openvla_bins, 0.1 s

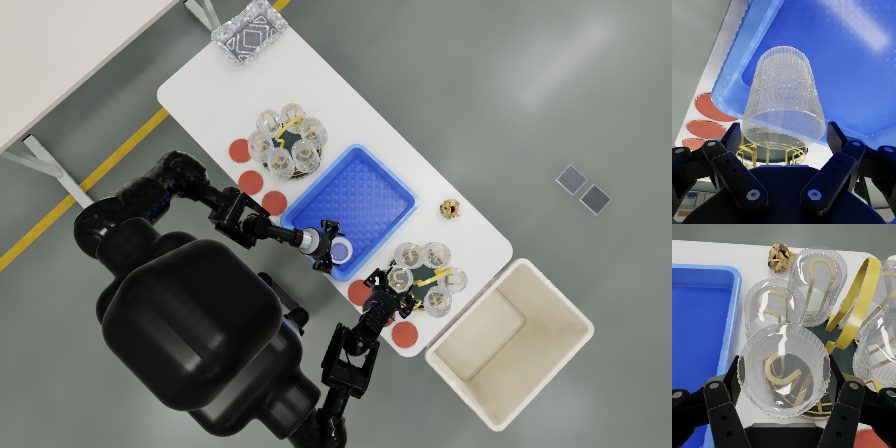R 175 148 1192, 48 -43 76, 75 66 -10, 69. L 11 78 1294, 52 20 83, 18 -98 13, 87. Camera 1388, 0 -13 -99

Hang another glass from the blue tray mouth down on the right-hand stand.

128 128 130 128 128 128 160 129 128 129 128 128 128 255
